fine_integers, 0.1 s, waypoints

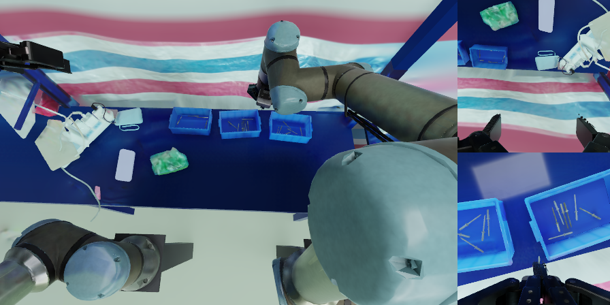R 523 -96 82, 9 3 -100, 26 96 5, 1. L 369 364 433, 49 0 -87, -2 100 -2, 88. Camera 74 -5 768, 36 4 -93, 3 -100 -3
52292,-9586,8167,4001,30288,666,129,36907,36412,43319,-333,26299,-146,8758

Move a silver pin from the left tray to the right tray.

49304,-23160,7819,2944,29665,352,26,36908,36411,43321,-333,26298,-146,8760
